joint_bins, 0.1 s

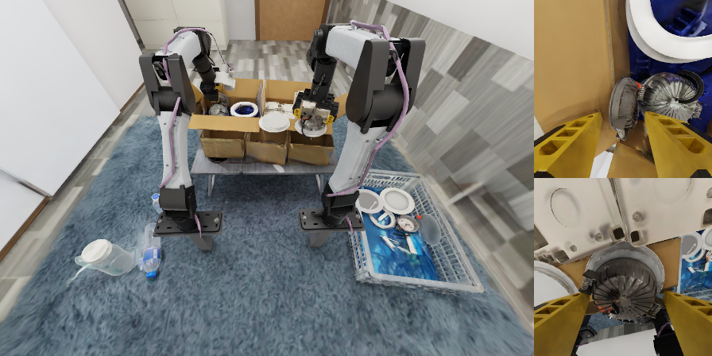R joints 7 99 93 -82 1 29, 314 -196 421, 3 -2 -100, -37 -93 1, 94. L joints -3 134 135 -69 6 92, 536 183 402, 37 -13 -92, -92 9 -39, 54. Camera -248 -3 799, 61 -3 -79, -3 -100 2

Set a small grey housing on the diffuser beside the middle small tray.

128 127 131 125 128 128 255 128 128 127 129 128 128 142
